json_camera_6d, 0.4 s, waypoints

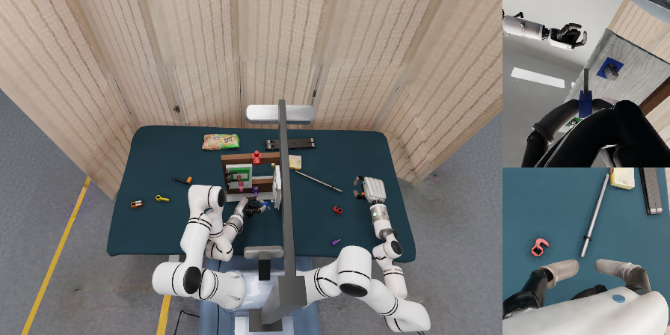R 445 88 1203, -31 6 95, 15 -98 11, 19, tips 14 96 115, 4 118 149, -8 78 94, -25 82 77, -43 76 77. L 58 157 1183, 93 -35 -3, -17 -52 84, 12, tips 17 97 112, 43 109 138, 34 75 79, 51 74 70, 61 80 51. Camera 1255, 0 -51 -86
{"right": {"position": [0.445, 0.088, 1.203], "rotation": [-0.940, -0.173, -0.293, 0.148, -0.983, 0.107], "gripper": 0.019, "thumb": [0.014, 0.096, 0.115], "index": [0.004, 0.118, 0.149], "middle": [-0.008, 0.078, 0.094], "ring": [-0.025, 0.082, 0.077], "little": [-0.043, 0.076, 0.077]}, "left": {"position": [0.058, 0.157, 1.183], "rotation": [0.313, 0.779, 0.543, -0.169, -0.517, 0.839], "gripper": 0.012, "thumb": [0.017, 0.097, 0.112], "index": [0.043, 0.109, 0.138], "middle": [0.034, 0.075, 0.079], "ring": [0.051, 0.074, 0.070], "little": [0.061, 0.080, 0.051]}}

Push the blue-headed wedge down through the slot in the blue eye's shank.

{"right": {"position": [0.445, 0.088, 1.203], "rotation": [-0.940, -0.173, -0.294, 0.148, -0.983, 0.107], "gripper": 0.023, "thumb": [0.014, 0.096, 0.115], "index": [0.004, 0.117, 0.149], "middle": [-0.008, 0.078, 0.094], "ring": [-0.025, 0.082, 0.077], "little": [-0.043, 0.076, 0.077]}, "left": {"position": [0.069, 0.144, 1.177], "rotation": [0.164, 0.680, 0.715, -0.121, -0.705, 0.699], "gripper": 0.000, "thumb": [0.017, 0.097, 0.112], "index": [0.043, 0.109, 0.138], "middle": [0.034, 0.075, 0.079], "ring": [0.051, 0.074, 0.070], "little": [0.061, 0.080, 0.051]}}
